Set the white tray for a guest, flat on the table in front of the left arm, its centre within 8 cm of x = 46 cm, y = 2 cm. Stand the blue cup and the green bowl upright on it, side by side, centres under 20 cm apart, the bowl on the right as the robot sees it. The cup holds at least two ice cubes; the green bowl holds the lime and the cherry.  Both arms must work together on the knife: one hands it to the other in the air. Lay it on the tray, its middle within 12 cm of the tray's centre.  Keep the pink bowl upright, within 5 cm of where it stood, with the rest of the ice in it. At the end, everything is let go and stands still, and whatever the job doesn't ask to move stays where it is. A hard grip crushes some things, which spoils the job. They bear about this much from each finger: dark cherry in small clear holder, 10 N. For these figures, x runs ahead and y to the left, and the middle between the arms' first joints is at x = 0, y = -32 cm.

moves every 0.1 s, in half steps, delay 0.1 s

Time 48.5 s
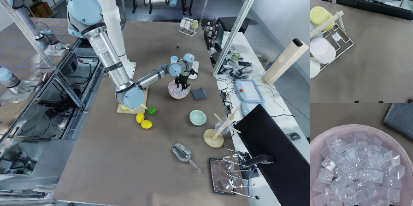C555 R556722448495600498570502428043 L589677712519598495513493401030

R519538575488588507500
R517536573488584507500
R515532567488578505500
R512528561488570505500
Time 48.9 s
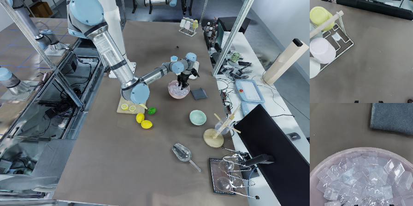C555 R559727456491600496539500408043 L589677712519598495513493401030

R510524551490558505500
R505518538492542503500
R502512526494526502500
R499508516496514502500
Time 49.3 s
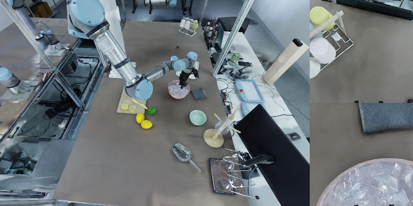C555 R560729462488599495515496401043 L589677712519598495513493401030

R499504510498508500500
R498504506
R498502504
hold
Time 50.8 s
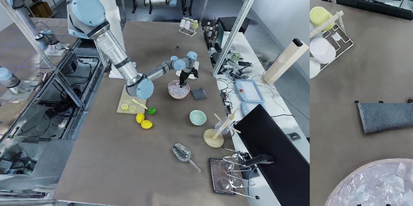C555 R560730464488599494510495401035 L589677712519598495513493401030

R498510496
R498510496
R498512496
R498510496
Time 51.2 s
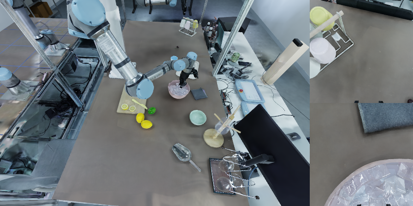C555 R560731464488599494510495401035 L589677712519598495513493401030

R498510496
R498510496
R498510496
R498512496
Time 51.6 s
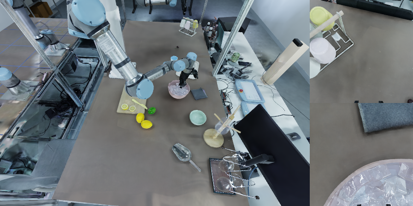C555 R560732464488599494510495401035 L589677712519598495513493401030

R498512496
R498512496
R498512496
R498510496
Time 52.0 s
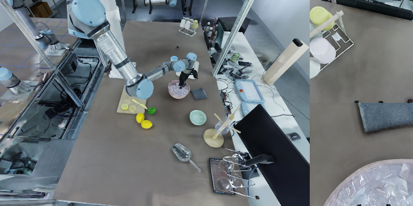C555 R560733464488599494510495401035 L589677712519598495513493401030

R500508496
R500506496
R500504496
R500504496
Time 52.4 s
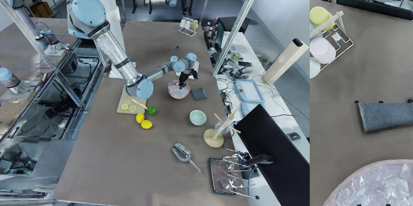C555 R560734464488599494510495401035 L589677712519598495513493401030

hold
hold
hold
R500500500500500500464
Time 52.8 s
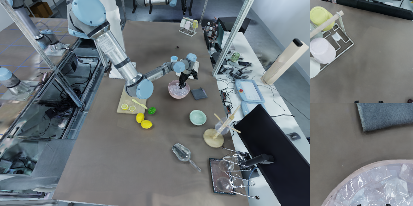C555 R560734464488599494510495401035 L589677712519598495513493401030

R500498500500500500464
R500498500500498500464
hold
R500498500500498500475
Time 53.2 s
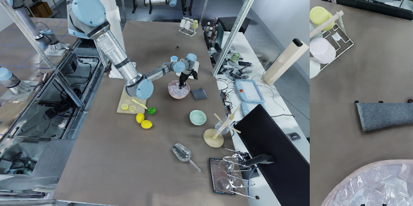C555 R560734464488599494510495401023 L589677712519598495513493401030

R500498502500500500478
R500498502500500500478
R500500502500500500478
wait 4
R502462502
R504424502
R504388500
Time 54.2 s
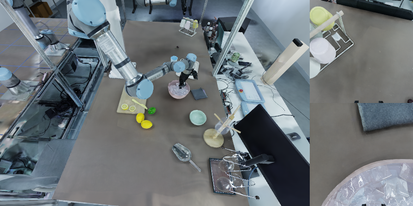C555 R560733464487599494510495401021 L589677712519598495513493401030

R504362496
R502388496
R500420496
R500452496
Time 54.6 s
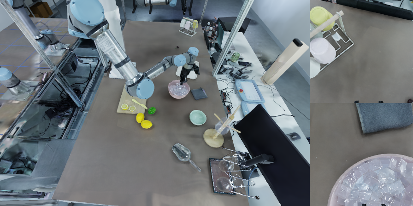C555 R560720464487599494510495401021 L589677712519598495513493401030

R502474498
R502488498
hold
R502506500
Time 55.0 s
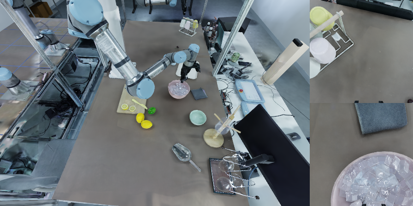C555 R560715464488599494510495401021 L589677712519598495513493401030

R500508500
R500510500
R500508500
R500508500
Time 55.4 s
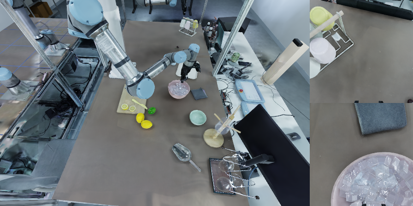C555 R560715464488599494510495401021 L589677712519598495513493401030

R498506500
R498504500
hold
hold
